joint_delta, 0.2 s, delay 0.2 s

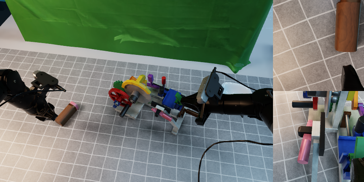R joints -1 114 -83 64 61 -103, 449 -109 129, 30 77 -56, 95 -31 7, 0. L joints 8 95 -71 -6 60 32, 349 325 99, 17 -5 -98, -37 -93 -1, 22. Camera 93 -7 661, 57 9 -82, 16 -99 0

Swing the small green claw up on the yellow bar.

R500500503500500498500 L500500500500500500501
